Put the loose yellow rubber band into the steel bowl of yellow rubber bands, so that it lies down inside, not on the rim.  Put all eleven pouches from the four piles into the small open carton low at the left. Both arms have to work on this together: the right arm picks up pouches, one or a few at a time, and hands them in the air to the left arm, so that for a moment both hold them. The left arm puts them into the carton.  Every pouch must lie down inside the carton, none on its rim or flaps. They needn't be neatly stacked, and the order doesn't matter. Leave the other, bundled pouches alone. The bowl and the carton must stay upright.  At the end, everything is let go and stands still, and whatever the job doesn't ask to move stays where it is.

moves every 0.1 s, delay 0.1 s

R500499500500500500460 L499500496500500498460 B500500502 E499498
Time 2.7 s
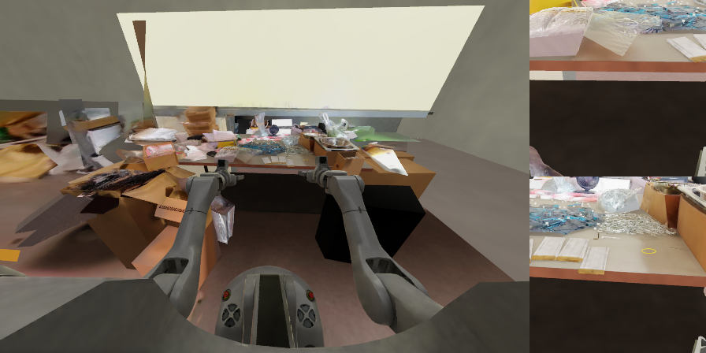C530 R565605440503539592600498497109e549590282 L450611439503545589600499497110e435591281 E500530

R500500500500500500460 L498502492500500496460
R500500500500500500460 L496506480500500490460
R500500500500500500461 L495510471500499486464
R500500500500500500470 L493512465500499484473
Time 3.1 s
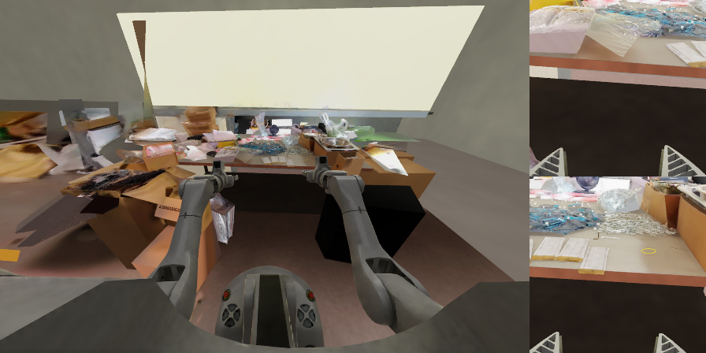C530 R565605440503539592600498497037e549590282 L446612431509543590599485498042e435594274 E500530

R500500500500500500494 L495513463500499483493
L496511472500499488500
L498511472500500487500
L495509468501500484500
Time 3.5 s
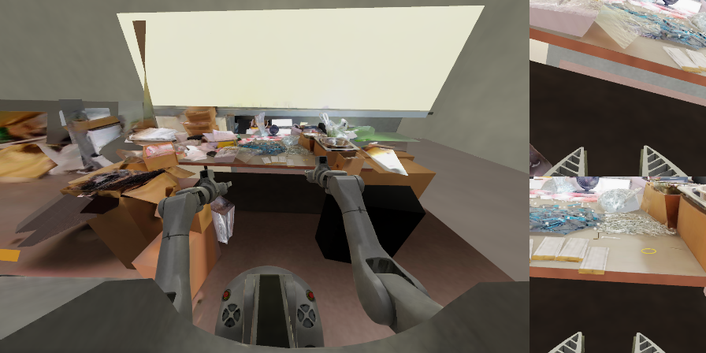C530 R565605440503539592600498497034e549590282 L443615420516539591594465499038e437598262 E500530

L495510473500499488500
L497511473500500488500
L495509468501500484500e500504468
L495510474500499488500e497502474
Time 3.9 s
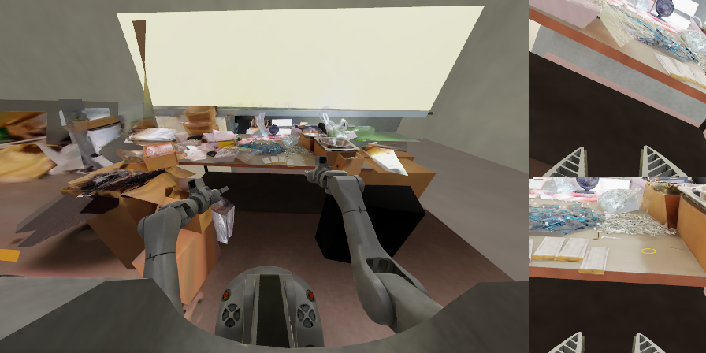C530 R565605440503539592600498497034e549590282 L441617410522535591586449499038e439600253 E500530

L494510473499499489500
L490508469500499486500
L495509474500500488500
L497509473500500487500
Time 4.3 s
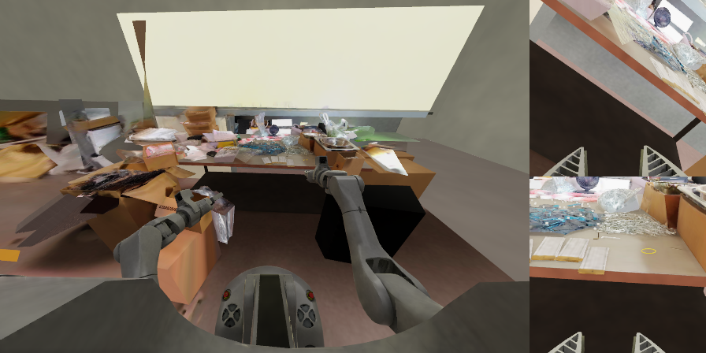C530 R565605440503539592600498497034e549590282 L437621400526531591577436500038e439600242 E500530

L495508468501499484500e498498470
L496510473500499488500e494498474
L490514473499499489500
L489511469500499485500
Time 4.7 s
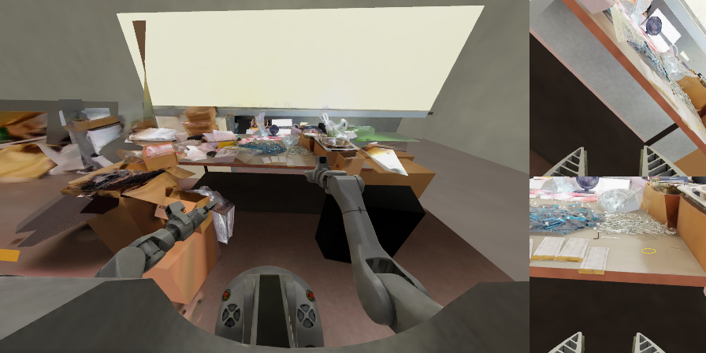C530 R565605440503540592600498497034e549590282 L434622388531523592561420500038e438600233 E500530

L495511474500499488500
L497511473500500488500e495495477
L493509468500499484500e491494474
L489512473499499489500
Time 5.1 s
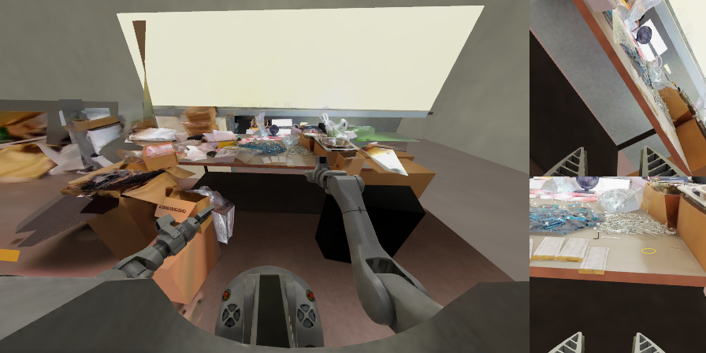C530 R565605440503540592600498497034e549590282 L431625377534516593544410500038e438598225 E500530

L493511473500499489500
L492509468501499485500
L494511474499500487500e490493482
L495510475499500487500e487492482
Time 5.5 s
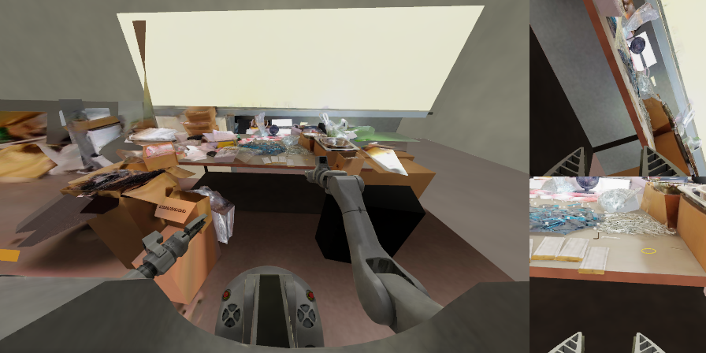C530 R565605440503540592600498497034e549590282 L428627368535510593529404499038e436596219 E500530

L492510472500499488500
L490511473500499489500
L496507484499500493500
L497505487499500494500
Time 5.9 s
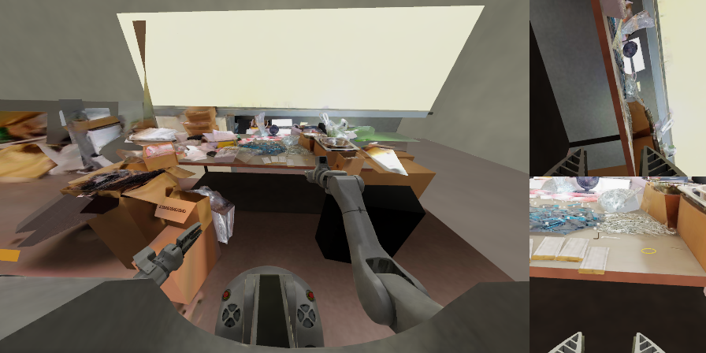C530 R565605440503540592600498497034e549590282 L425630359536505593515401499038e432593213 E500530

L497503486500499494500e490494489
L496504486500499494500e488493488
L494507487499499496500
L496504490500500496500
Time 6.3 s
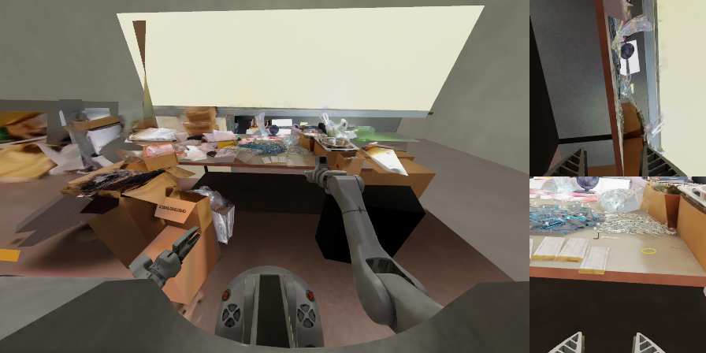C530 R565605440503540592600498497034e549590282 L424631355535502594508400500038e430592211 E500530

L497502492501500496500
L498502495
L499502495500500498500
L499501493500500497500
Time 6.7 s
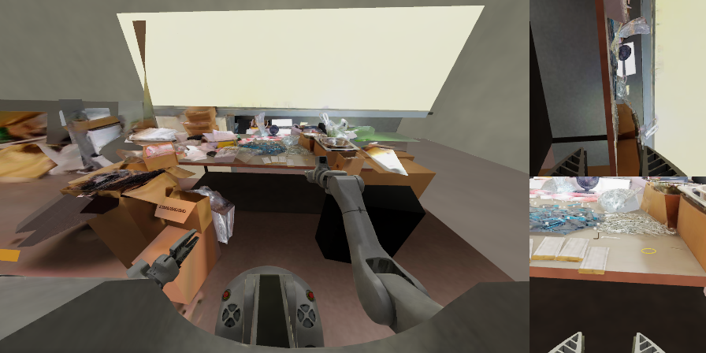C530 R565605440503540592600498497034e549590282 L423632353535500594504400499038e428591210 E500530

L498501492500500496500e492495494
L498502494e491495494
L498503496
L498500498
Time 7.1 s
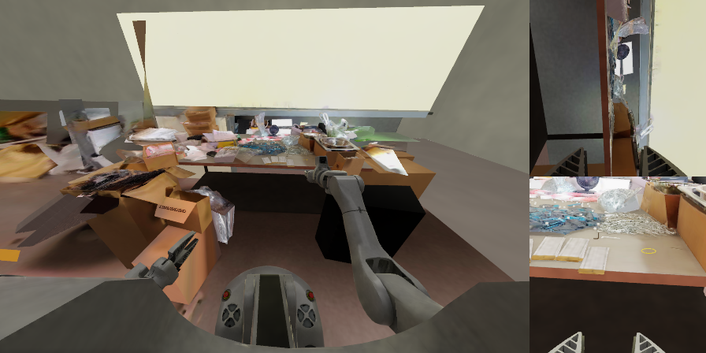C530 R565605440503540592600498497034e549590282 L423632351535499594501400499038e426590209 E500530

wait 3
R497495501501499500500e501500501
R490481506504498499500e503499503
R477459512508496499500e507498506
R465438515511494498500e511496510
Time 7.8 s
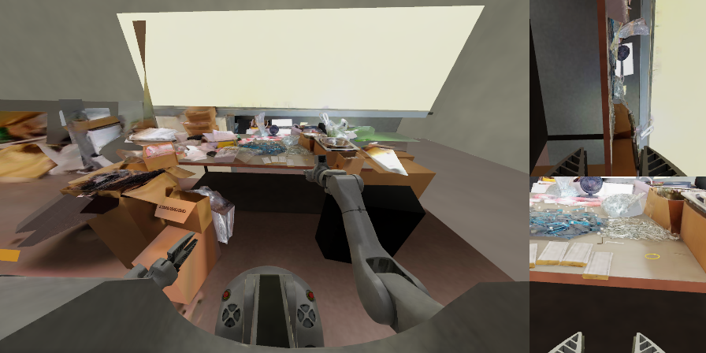C530 R558595443500534594600497501034e552589283 L423632351535499594501400499038e426590209 E500530

R455423514514492497500e516494512
R444415510516489497500e519493514
R435411502516488497500e523491516
R427414492516487497500e526489517
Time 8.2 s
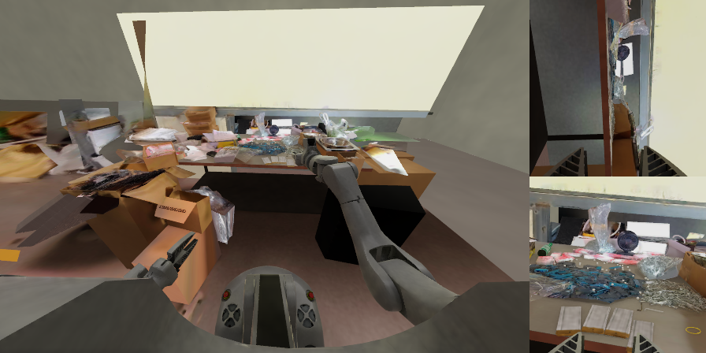C530 R535568446487517598599493514034e558587287 L423632351535499594501400499038e426590209 E500530

R422422481515485497500e529487517
R420437471512484498500e532485517
R423456463508485498500e535482516
R430477456505486497500e538480515
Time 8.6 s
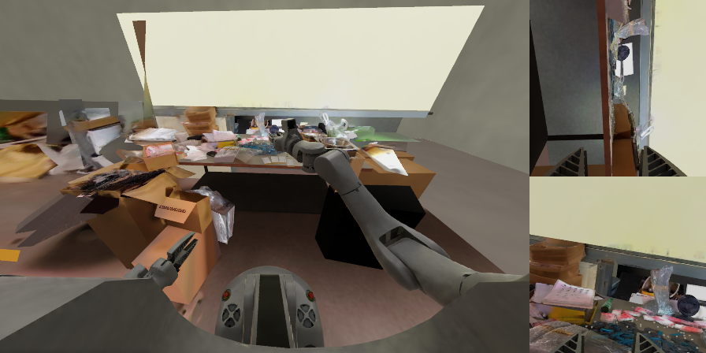C530 R496545432462503593592487538034e572581293 L423632351535499594501400499038e426590209 E500530

R443498453501487496500e540478512
R457519453496489496500e541476509
R475537456492492495500e542474506
R493552458488495495500e542472503
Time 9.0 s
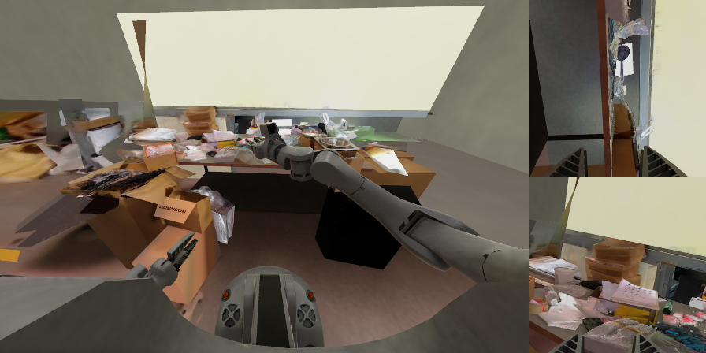C530 R477559412449515585584487553034e587572295 L423632351535499594501400499038e426590209 E500530

R512562462485499494500e542471499
R529569465483503494500e540471495
R543571466481507493500e537471492
R555569467480510493500e534472489
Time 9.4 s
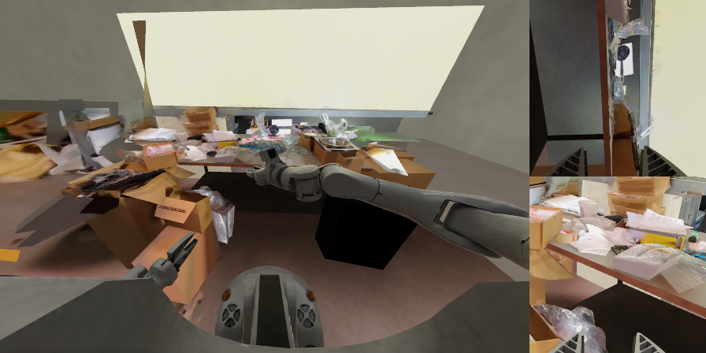C530 R486588397453539579585494553034e601563293 L423632351535499594501400499038e426590209 E500530

R561564467481512493500e532474486
R565560465481513493500e529476484
R564551465483513494500e525478483
R560542466484513495500e522481482
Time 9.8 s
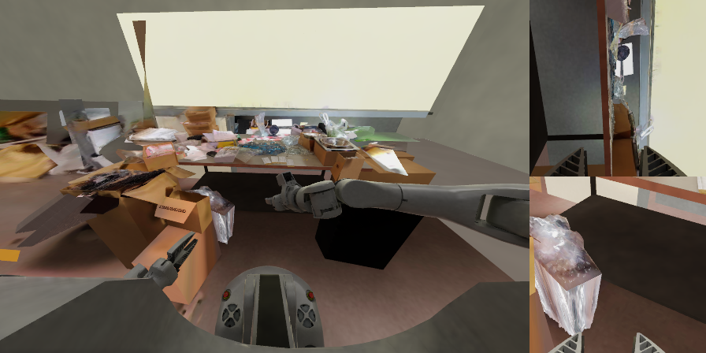C530 R510616381471565570592499538034e612554288 L423632351535499594501400499038e426590209 E500530

R553534468486512496500e517484484
R543526471489510496500e513488486
R531517478492507497500e509491490
R517509487496504499500e506495494
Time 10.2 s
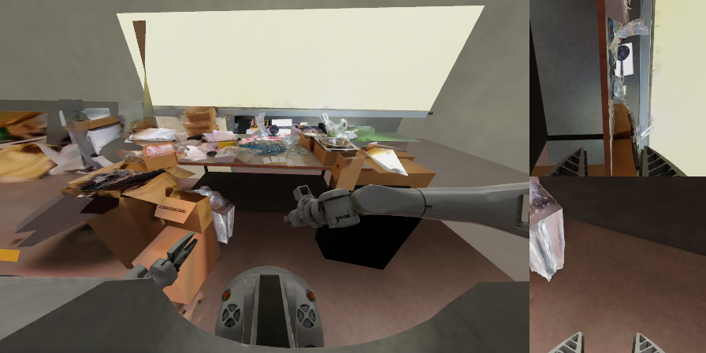C530 R529628368485578561597500525034e618549282 L423632351535499594501400499038e426590209 E500530

R507503495e502498497
R502500498
hold
hold
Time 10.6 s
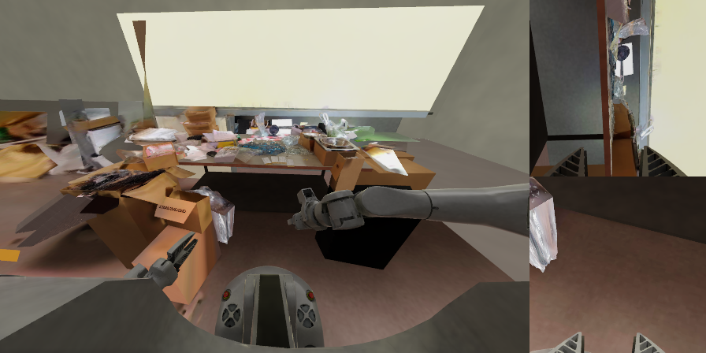C530 R530629367485578560597500524034e619549282 L423632351535499594501400499038e426590210 E500530

hold
B505500500
B510500500
B515500500
B519500500
B521500500
B521500500
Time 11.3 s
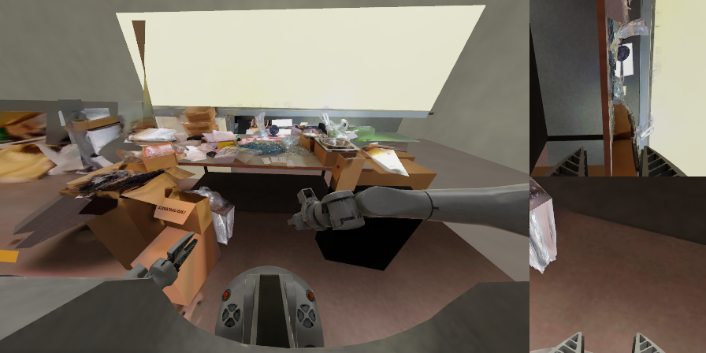C530 R533629375484578560597500525034e623549290 L426633357533499594501400499038e431591215 E500530

B521500500
B521500500
B522499500
B522499500
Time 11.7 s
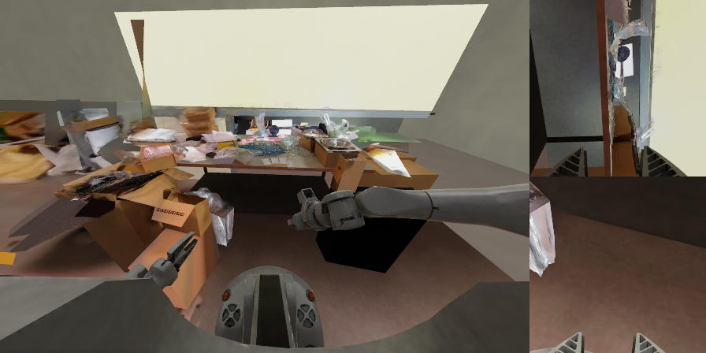C531 R534633372484578560597500525034e625553288 L428636354533499594501400499038e433594212 E500530

B522499500
B522499499
B522499499
B522499500
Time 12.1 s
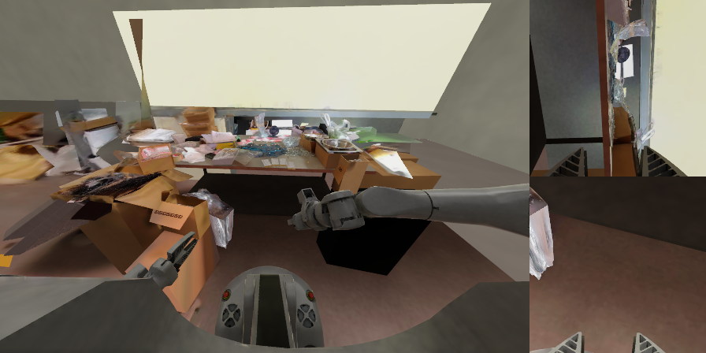C531 R528629371484578560597500526034e618548288 L421632353533499594501400499038e427590212 E500530

B522499500
B522499500
B522499500
B522499500
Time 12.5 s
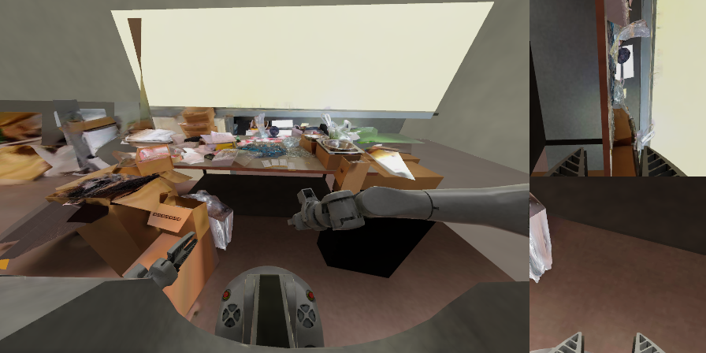C531 R536635372485578560597500524034e626555287 L430638355534499594501400499038e434596214 E500530

B522499500
B522499500
B521499499
B521499499
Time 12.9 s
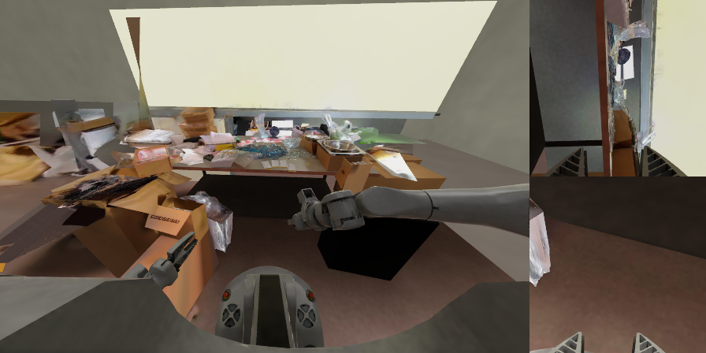C530 R536630371484578560597500525034e626550286 L429634353533499594501400499038e434592211 E500530

B521499500
B522499500
B522499500
B522498500
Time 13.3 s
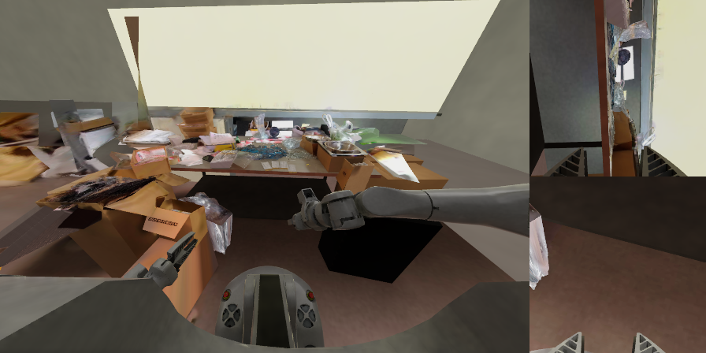C530 R535628371485578560597500524034e624548286 L428632354534499594501400499038e432590212 E500530

B522498500
B522498500
B522498500
B522498499
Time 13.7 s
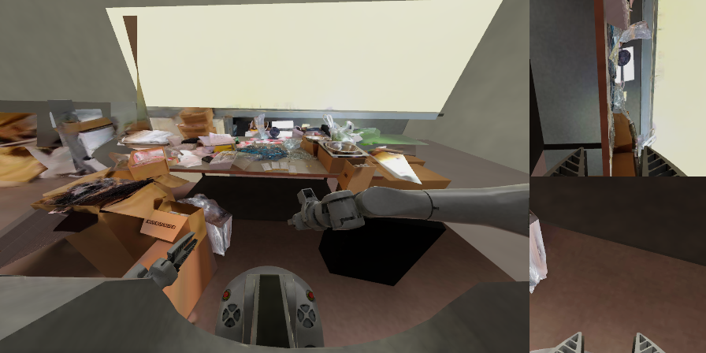C531 R533630368485578560597500524034e622550283 L426634353535499594501400499038e429592211 E500530

B522498499
B522498500
B522498500
B522499500
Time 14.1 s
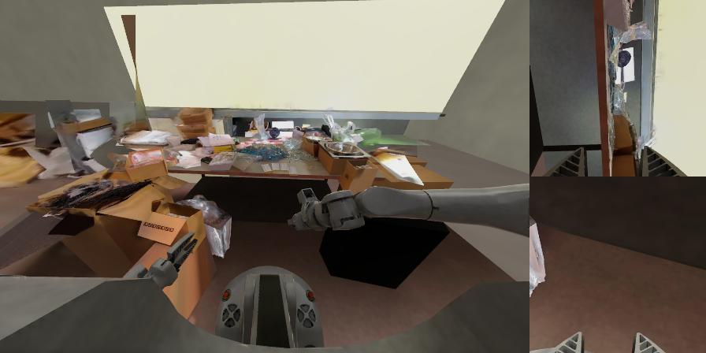C531 R531631369484578560597500525034e621551285 L424634352534499594501400499038e429592210 E500530

B522499500
B522498500
B522498500
B521498499
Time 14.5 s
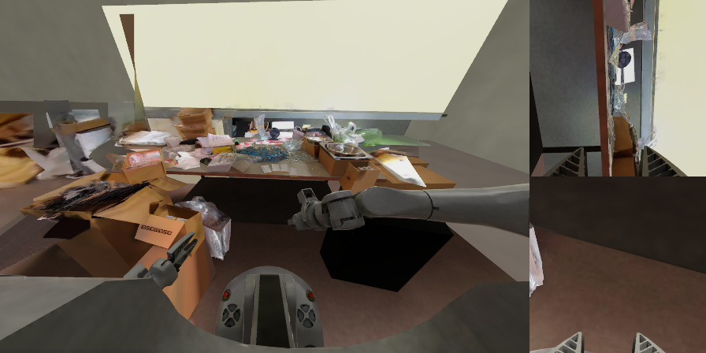C531 R531631371484578560597500525034e621551287 L425634354534499594501400499038e429592212 E500530

B521498499
B521498500
B522498500
B522498499
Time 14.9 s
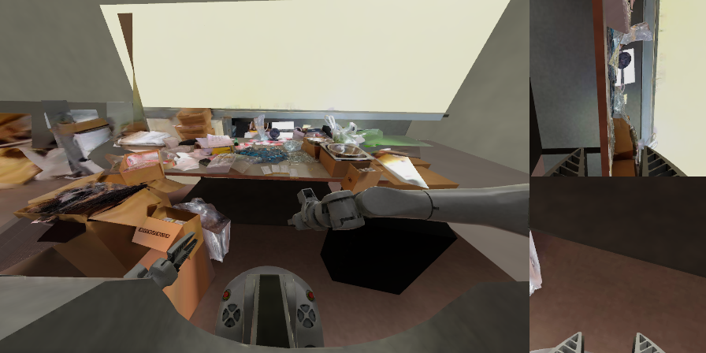C531 R529629371485578560597500524034e618549286 L422633355535499594501400499038e426591213 E500530

B522498499
B522499500
B522499500
B522499500
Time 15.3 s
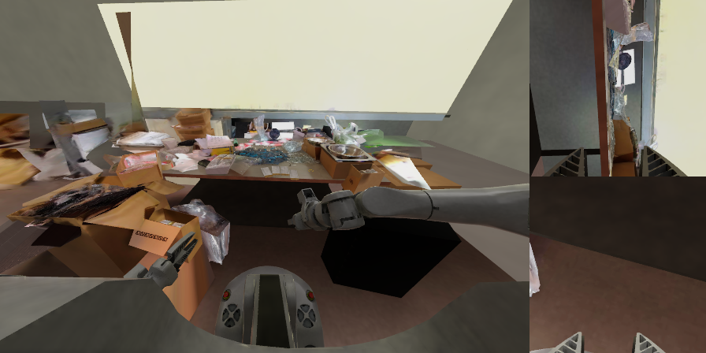C531 R534632369484578560597500526034e625552285 L427635350533499595501400499038e434593209 E500530

B522498499
B522498499
B522498500
B522498500
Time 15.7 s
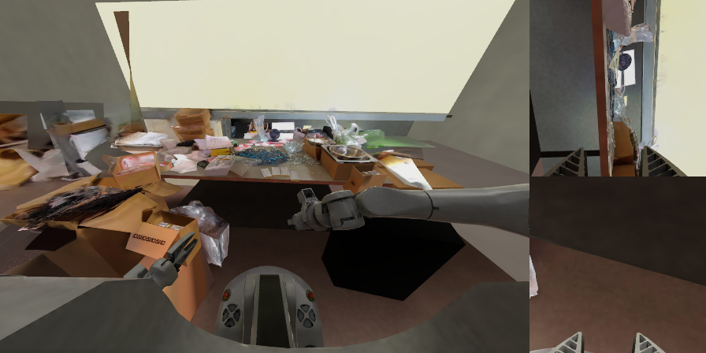C530 R534625372484578560597500525034e624545288 L428629354534499594501400499038e433587212 E500530

B522498500
B522498499
B522498499
B522498499
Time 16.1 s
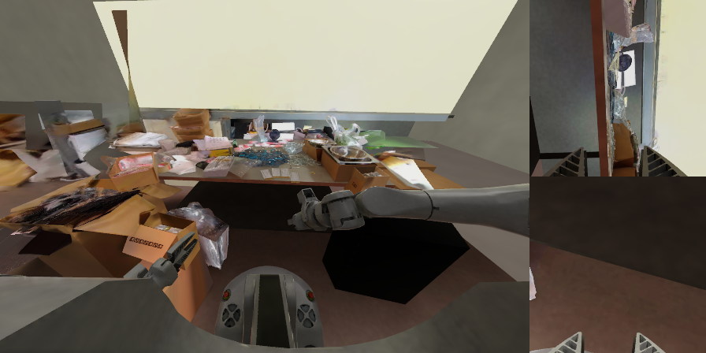C531 R533629371484578560597500525034e623549287 L426632353533499594501400499038e432590211 E500530

B522498500
B522498500
B521498500
B521499499
